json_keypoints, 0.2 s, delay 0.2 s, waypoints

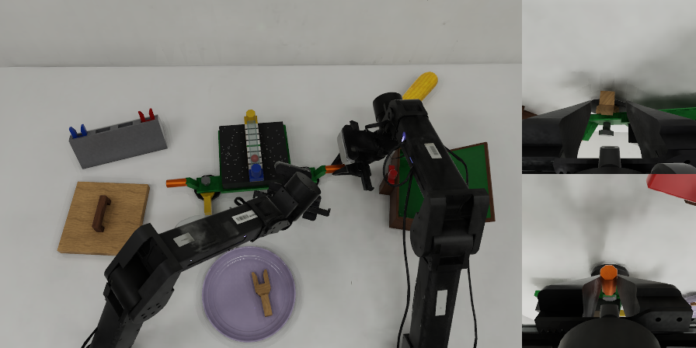R 438 -179 50, -2 60 -80, -100 -8 -4, 18. L 380 -87 23, 60 -26 -76, 33 94 -6, 43. Camera -18 -20 885, 47 2 -88, 1 -100 -2
{"right": {"points": [439.9, -251.0, 146.1, 456.6, -177.0, 51.2, 418.6, -180.1, 49.7]}, "left": {"points": [308.3, -55.7, 114.0, 390.3, -57.1, 20.8, 369.4, -116.7, 24.9]}}

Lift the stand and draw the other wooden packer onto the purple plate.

{"right": {"points": [443.5, -248.2, 153.6, 449.1, -177.4, 56.4, 429.1, -179.1, 56.1]}, "left": {"points": [309.7, -55.6, 113.2, 384.0, -78.4, 21.3, 377.3, -97.2, 22.6]}}
